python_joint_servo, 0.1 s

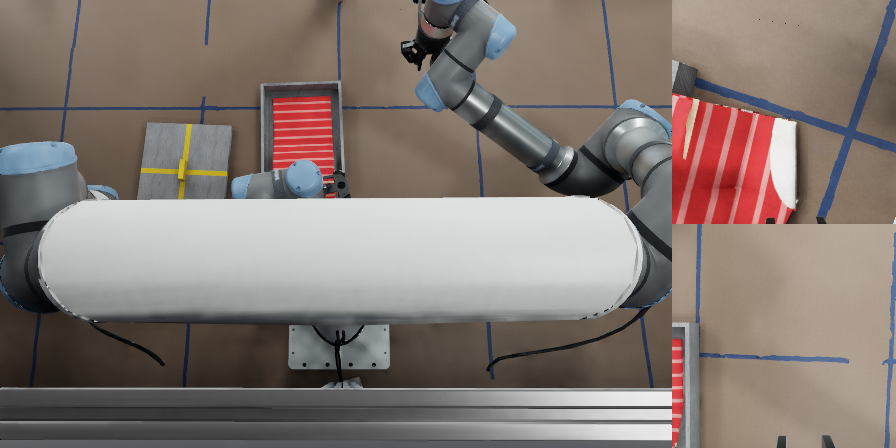R joints 55 -45 101 -115 125 43, 568 -214 302, -1 0 -100, 3 -100 0, 27. L joints -14 -125 -111 -79 -99 -8, 247 71 107, 0 0 -100, -95 -30 0, 31. Camera -155 -6 1602, 25 1 -97, -1 -100 -1
right.servo_j([0.964, -0.792, 1.769, -2.004, 2.178, 0.756])
right.gripper.move(0.027)
left.servo_j([-0.248, -2.179, -1.940, -1.376, -1.726, -0.145])
left.gripper.move(0.031)

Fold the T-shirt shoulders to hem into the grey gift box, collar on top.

left.servo_j([-0.246, -2.176, -1.913, -1.406, -1.725, -0.138])
left.gripper.move(0.036)
